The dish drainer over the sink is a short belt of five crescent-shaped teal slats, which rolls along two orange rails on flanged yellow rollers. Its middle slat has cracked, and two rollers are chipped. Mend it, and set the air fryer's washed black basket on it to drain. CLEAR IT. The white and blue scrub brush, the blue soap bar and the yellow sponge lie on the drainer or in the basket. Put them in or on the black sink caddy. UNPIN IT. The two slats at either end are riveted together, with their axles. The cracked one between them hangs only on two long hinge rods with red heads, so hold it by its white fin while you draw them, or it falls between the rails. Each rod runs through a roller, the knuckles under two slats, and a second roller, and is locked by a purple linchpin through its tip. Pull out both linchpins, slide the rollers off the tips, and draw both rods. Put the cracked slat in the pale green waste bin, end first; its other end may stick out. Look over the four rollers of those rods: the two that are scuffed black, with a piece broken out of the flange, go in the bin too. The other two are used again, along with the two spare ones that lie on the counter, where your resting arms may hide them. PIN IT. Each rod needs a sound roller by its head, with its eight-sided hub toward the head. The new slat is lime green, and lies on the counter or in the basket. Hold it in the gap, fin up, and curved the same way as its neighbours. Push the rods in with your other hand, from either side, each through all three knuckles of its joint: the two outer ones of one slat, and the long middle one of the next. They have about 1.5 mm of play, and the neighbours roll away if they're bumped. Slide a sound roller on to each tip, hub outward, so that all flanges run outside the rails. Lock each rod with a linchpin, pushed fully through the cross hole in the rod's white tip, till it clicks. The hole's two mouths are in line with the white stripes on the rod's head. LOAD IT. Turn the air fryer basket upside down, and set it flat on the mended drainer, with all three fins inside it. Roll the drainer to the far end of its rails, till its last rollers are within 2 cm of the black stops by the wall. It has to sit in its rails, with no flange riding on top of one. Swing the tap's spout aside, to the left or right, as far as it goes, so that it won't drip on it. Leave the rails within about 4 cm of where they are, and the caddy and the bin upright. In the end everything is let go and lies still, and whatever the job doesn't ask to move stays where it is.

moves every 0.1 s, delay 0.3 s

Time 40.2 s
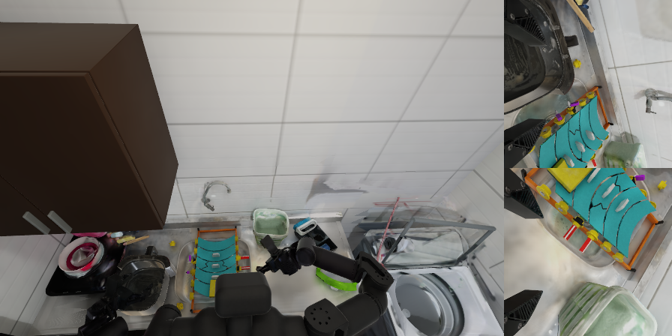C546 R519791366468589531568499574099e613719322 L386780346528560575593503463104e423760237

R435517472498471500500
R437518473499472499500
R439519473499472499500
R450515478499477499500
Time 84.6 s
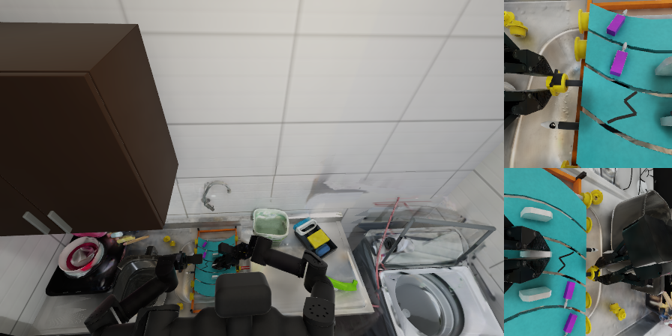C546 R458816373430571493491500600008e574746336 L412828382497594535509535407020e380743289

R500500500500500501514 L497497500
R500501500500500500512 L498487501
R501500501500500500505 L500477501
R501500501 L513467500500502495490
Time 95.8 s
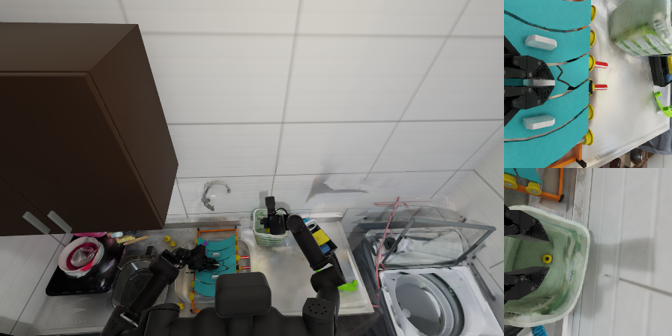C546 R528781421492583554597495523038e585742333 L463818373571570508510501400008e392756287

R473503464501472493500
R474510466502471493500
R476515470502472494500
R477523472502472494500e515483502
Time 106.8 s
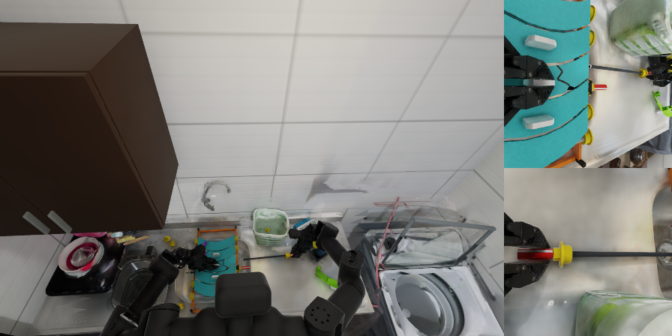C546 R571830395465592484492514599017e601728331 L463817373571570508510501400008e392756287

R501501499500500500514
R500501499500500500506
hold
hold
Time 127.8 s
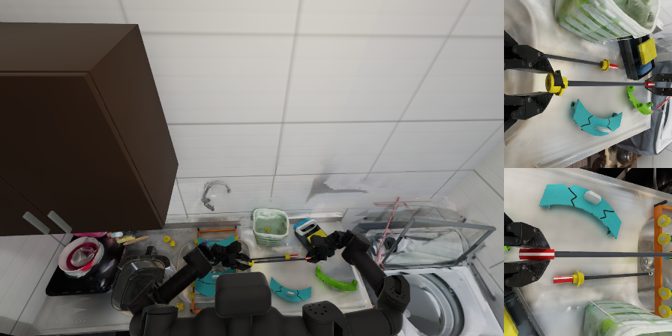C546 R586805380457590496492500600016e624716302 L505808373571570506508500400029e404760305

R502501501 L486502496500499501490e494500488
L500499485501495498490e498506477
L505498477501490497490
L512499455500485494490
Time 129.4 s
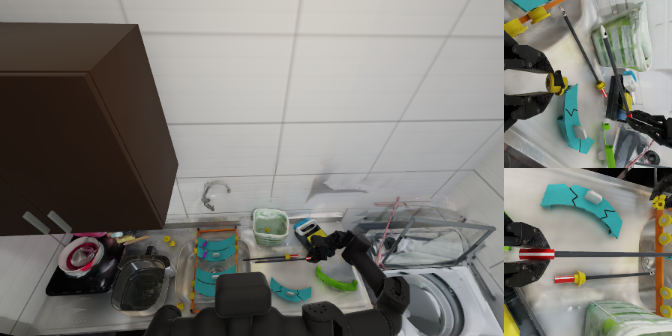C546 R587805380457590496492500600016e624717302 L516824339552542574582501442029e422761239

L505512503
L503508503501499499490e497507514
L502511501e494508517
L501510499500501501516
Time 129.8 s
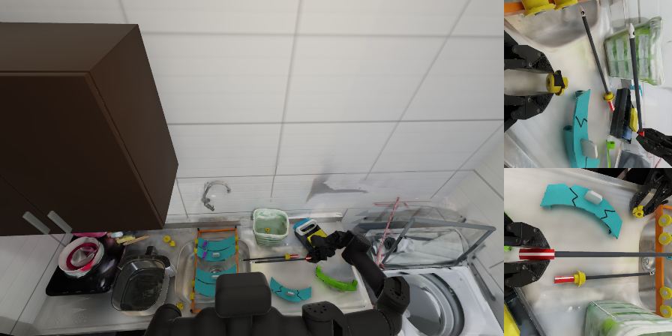C546 R587805380457590496492500600016e624717302 L519833340545540580587500450029e432765241

L499510497499501502516
L497510496499501502514
L497509497499500502506
L497509496
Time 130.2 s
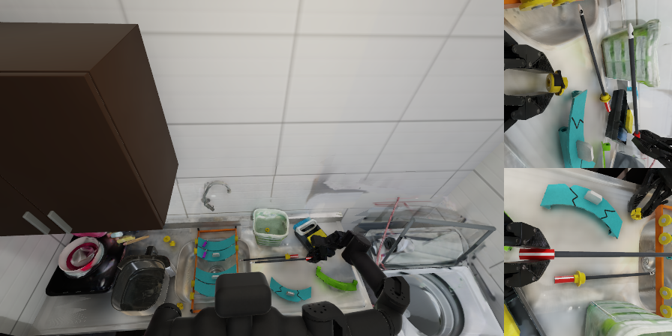C546 R587805380457590496492500600016e624717302 L521833342545537581588499452038e432767245

L497509496
L497509496
L497509496
L497509496
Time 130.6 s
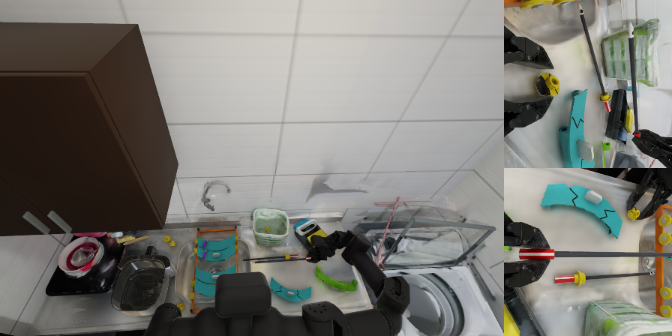C546 R587805380457590496492500600016e624717302 L521833342545537581588499452043e432767245

L497509496
L497509496
L497509496
L497509496
L497509496
L497509496
L497509496
L497509496
L497509496
L497509496
L497509496
L497509496
L497495495
L496482495
L493470491
L491466489
L476470487499501501500
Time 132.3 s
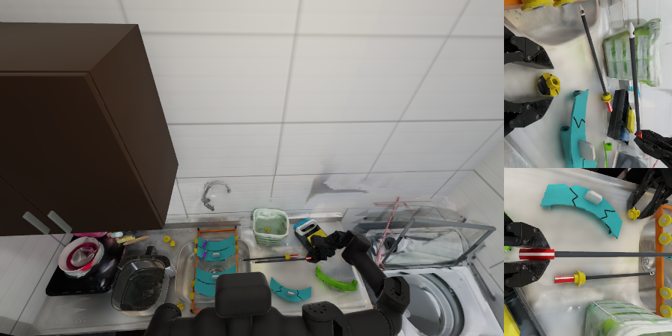C546 R587805380457590496492500600016e624717302 L520831341544539581588500452043e429765243

L463472490498501502500e461478485
L449471491498501502500
L443468490498501502500
L438473488496502504500
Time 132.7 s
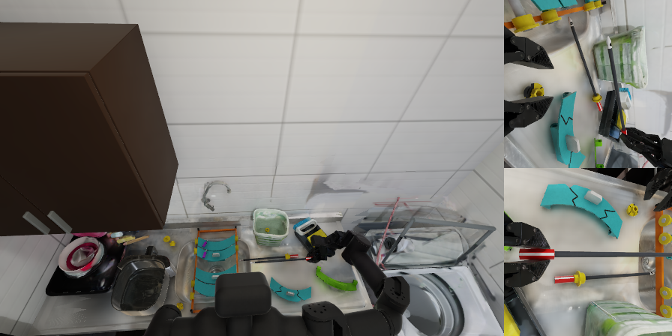C546 R587805380457590496492500600016e624717302 L511818338544540580587500452043e419758237

L438478487494503504500
L436485487493503505500e451444496
L435490487492503506500e455439500
R485505500 L433497486490503507506
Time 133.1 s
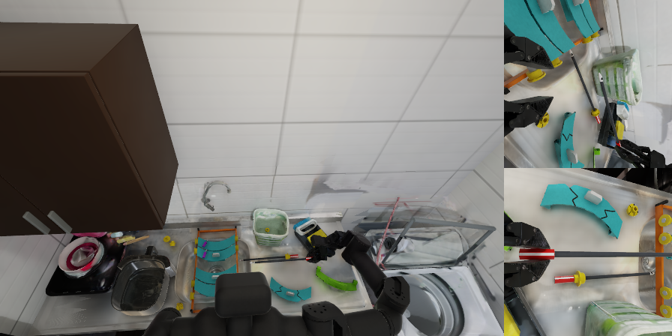C546 R587805380457590496492500600016e624717302 L487806335544545577587499451043e398742235

R469511500 L434501486490505508506
R461513499 L435508485488506510507
R465512498499498501490 L434513484486505510500e494451494
R481507499 L435519485485505511500e502467490
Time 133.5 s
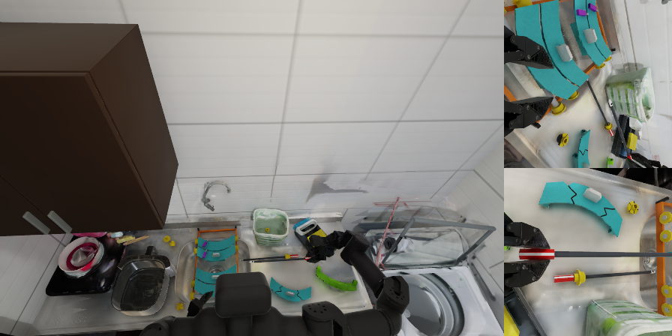C546 R582807380458590497493500600016e624718303 L460803332543558570585500448048e383720236

R492502499 L432523488484503513500
L435527492484504514500
L438529494484505514500
L451524496487505511500
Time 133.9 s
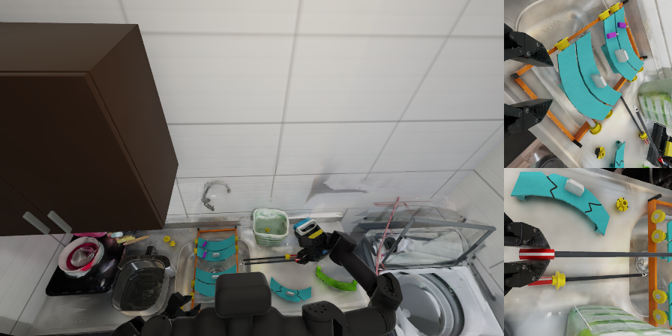C546 R573810380457590495491501600016e622721305 L435811326538577551581499442051e378705238

L462518499490504508500e491506518
L481510500495502504500e496505509
L493502504
L499500503
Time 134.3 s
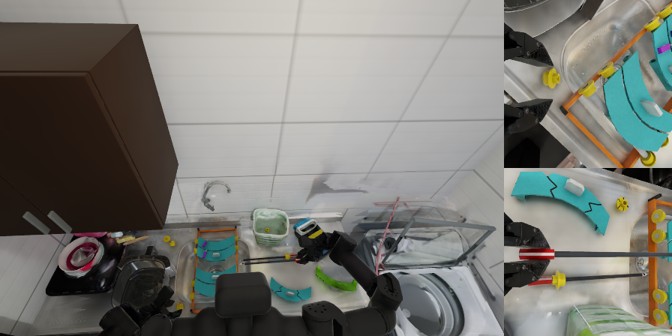C546 R573810380457590495491501600016e622721305 L416820323528590534578500437051e375703243

L499500502
hold
hold
hold
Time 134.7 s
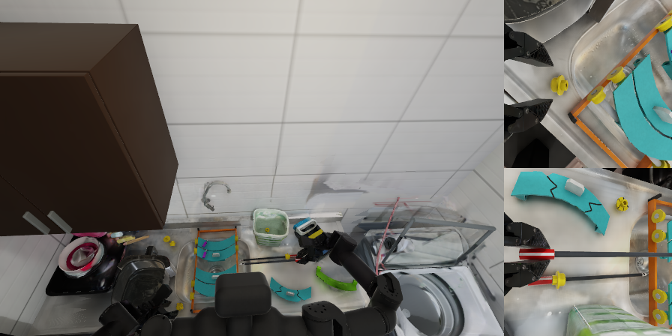C546 R573810380457590495491501600016e622721305 L413822323526591531577500437051e373705246

L503511501500501501500
L506522501500502501500
L508525501500502500495
L506523502500502500495
L505520503
L505518504
L503511502499500500460
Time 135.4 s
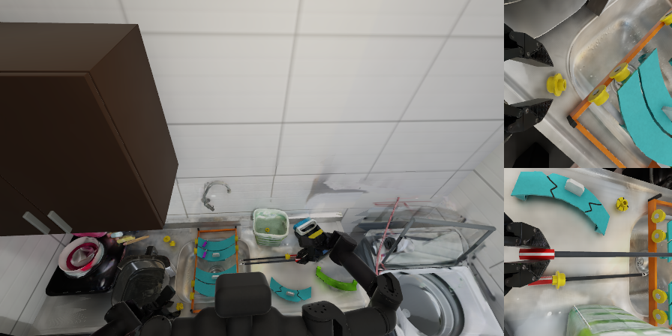C546 R573810380457590495491501600016e622721305 L415830324526591532576501435048e371708253

L501504500499500500460
L500501498499500500463
L500502496499500500467
L500502496499500500467
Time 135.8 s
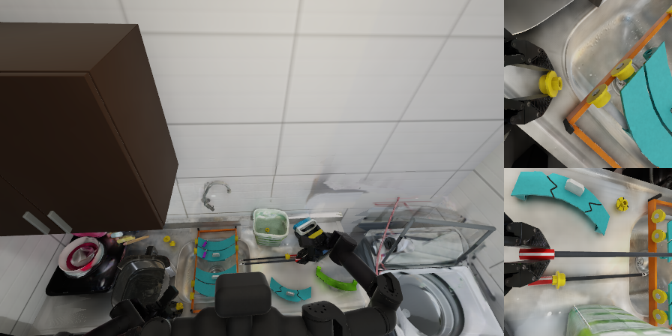C546 R573810380457590495491501600016e622721305 L416834326526591532576501435036e369710259

L500502496499500500467
L500502497
L500502497
L500502497
L499502496
L499502496
L499502496
L499502496
L499502496
L499502496
L499502496
L499502496
L499502496
L499502496
L500500499499500500514
L500498501499500500509
L500498501500500500519
L501497502501500500513
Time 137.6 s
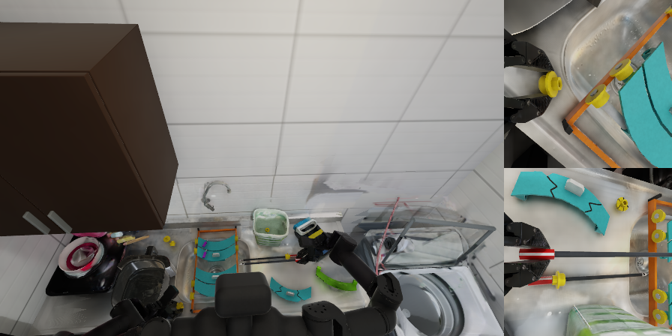C546 R573810380457590495491501600016e622721305 L416834327526591532576501435035e369710259

L508498508504497497509
L513499515507495495500
L509500509504497497460
L503500504501499499460
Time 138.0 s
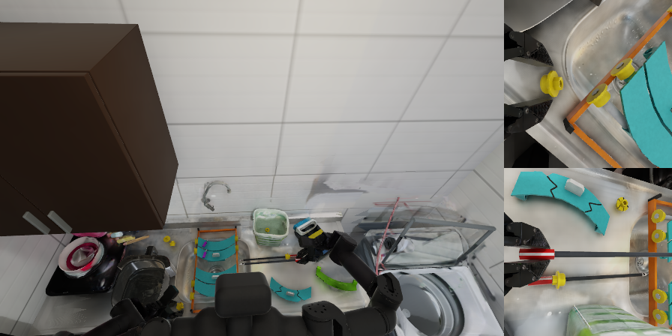C546 R573810380457590495491501600016e622721305 L417834327527590533577501436053e369710259

L501499503501500500460
L500499502501500500462
L500499502501500500462
L500499502500500500462
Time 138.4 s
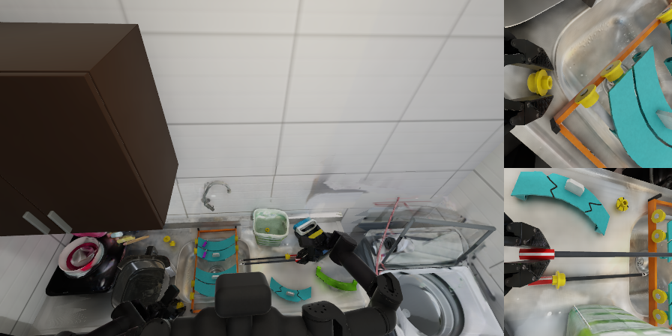C546 R573810380457590495491501600016e622721305 L420834329528589537579501438039e369711260

hold
hold
hold
hold
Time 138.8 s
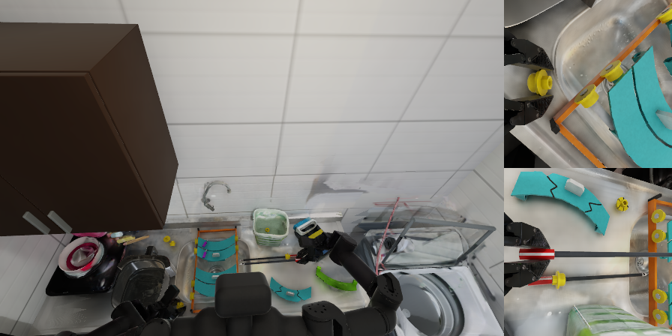C546 R573810380457590495491501600016e622721305 L420834329528589537579501438039e369711259

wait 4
L501484499
L501469499
L502473500502500500490
L501485498502501501490
L512481494506508504490
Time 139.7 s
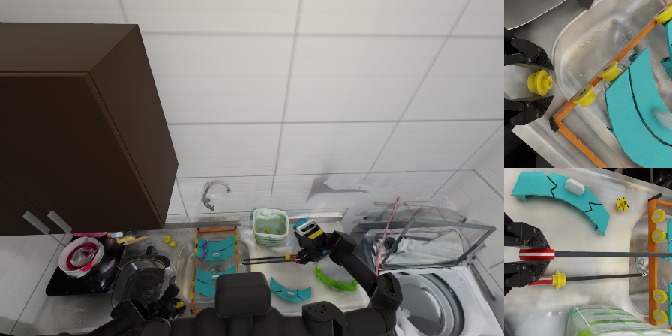C546 R573810380457590495491501600016e622721305 L420828330529589536578500438039e370710256

L522471494511515507490
L531465491513518508490
L532463490514519508490
L536465492513519508490
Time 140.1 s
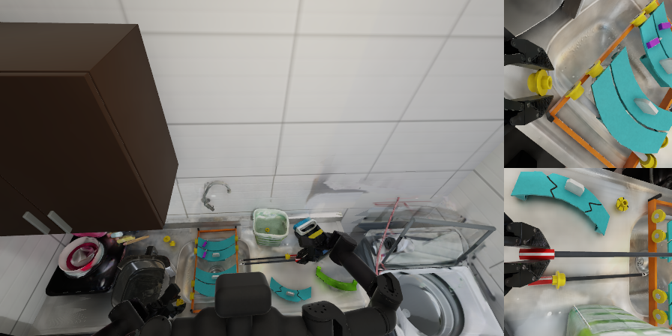C546 R573810380457590495491501600016e622721305 L424819330528586542570512429039e372706249

L536470495512518509490
L542476504512517509490
L546481510511516508490
L555489520510515508490e479540608
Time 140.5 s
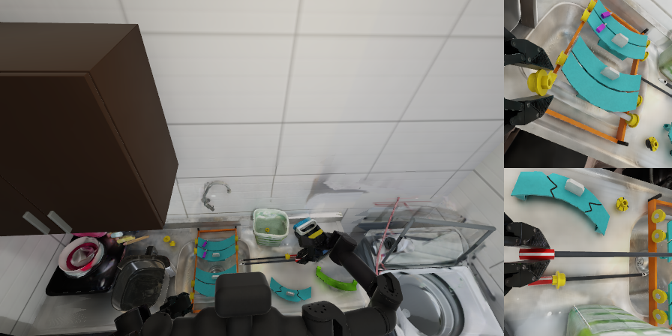C546 R573810380457590495491501600016e622721305 L437804329529580552545537419039e372701251

L559494531510513509490
L563498542510514511490e540532698
L562501553511511515490e573533683
L565506565510508519490e598538663
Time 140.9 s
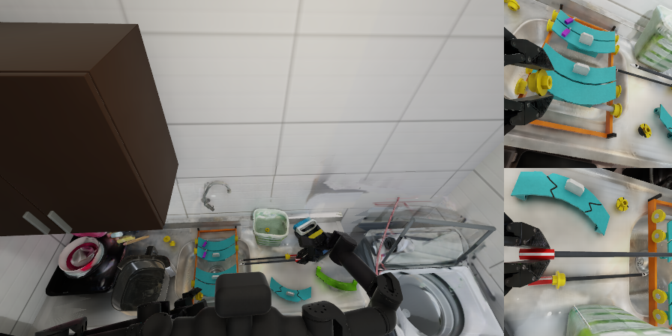C546 R573810380457590495491501600016e622721305 L453801335528577557529550418039e369708279

L574508572509505520490e616539639
L580510575508501519490e624534612
L580511573506498517490e624524584
L566510557504497512490e599511552
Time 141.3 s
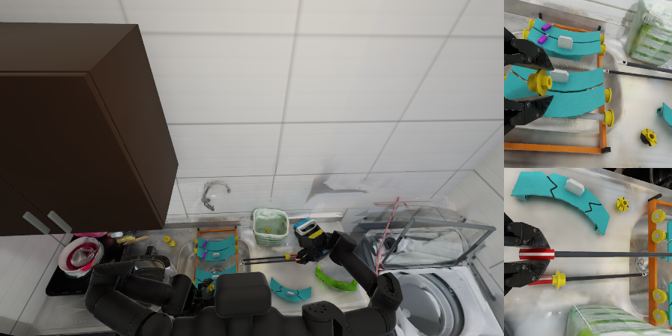C546 R573810380457590495491501600016e622721305 L462805351517577562514560422039e387717322

L543508539504498507490
L514506517502499504490
L504502506
L498501500
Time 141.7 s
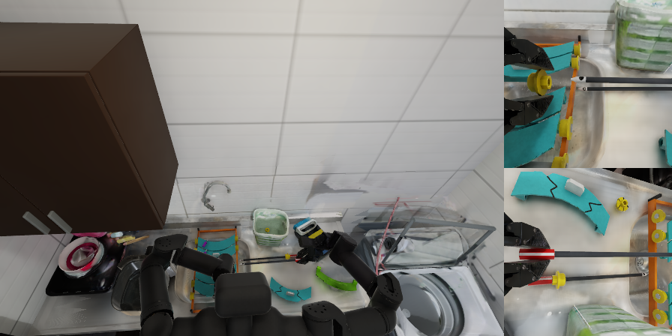C546 R573810380457590495491501600016e622721305 L484809371501575567506566425039e418723346

hold
hold
L498501500
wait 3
L505502502
L510504503
L509503502
L505502500
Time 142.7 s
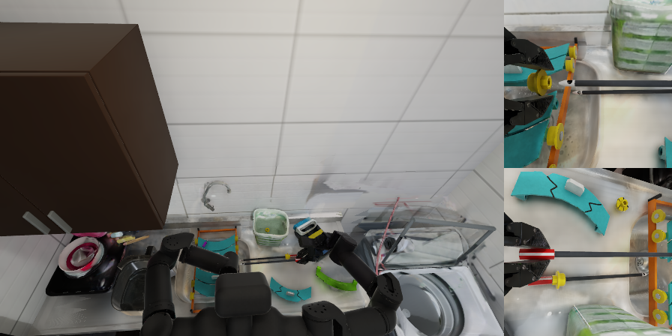C546 R573810380457590495491501600016e622721305 L486810375499574568505568426039e425723348

L508501500
L513501500e512495504
L517500500e516495505
L518499502
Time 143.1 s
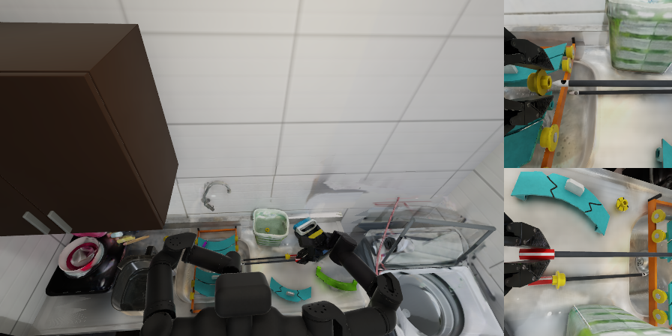C546 R573810380457590495491501600016e622721305 L489811375499574568505568427039e428724349

L517499502
L517499501
L515499501
L515499501
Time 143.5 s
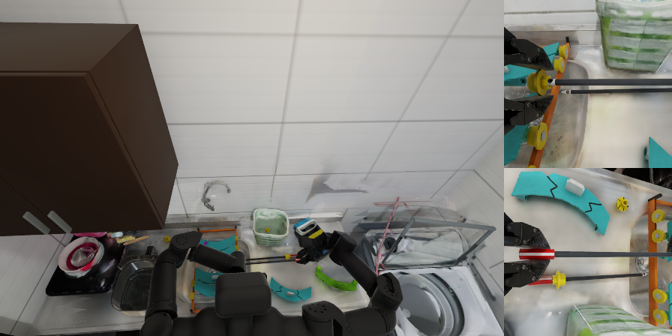C546 R573810380457590495491501600016e622721305 L495811376499574568504568426039e433723350

L514500501
L514500500
L509500499499501499514
L505499499499501499508
